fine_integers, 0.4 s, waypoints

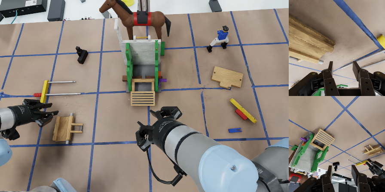R 332 -4 269, 53 41 -75, -67 74 -7, 43. L 455 410 58, 44 -41 -79, 73 69 5, 43. Camera 175 -20 791, 40 4 -91, -2 -100 -5
33192,-362,26895,-8990,22568,2538,4338,45453,40987,5777,10141,22967,-2783,4333

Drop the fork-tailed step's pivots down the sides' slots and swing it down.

33191,-352,26906,-8998,22571,2535,4389,39933,35523,6151,16743,20637,-4447,4351
